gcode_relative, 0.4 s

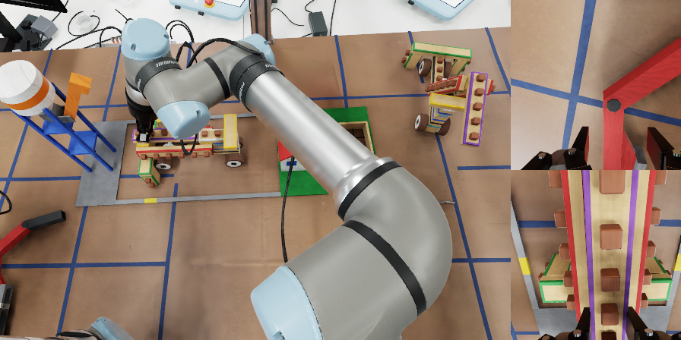R 604 284 142, 0 34 -94, -100 -2 0, 31. L 328 668 80, -23 3 -97, 21 -97 -8, 54. Camera 192 -19 828, 41 5 -91, 0 -100 -5

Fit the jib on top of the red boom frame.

T1 G91 G1 X-0.5 Y0.4 Z-2.0 A0.0 B0.0 C0.0 S0.0
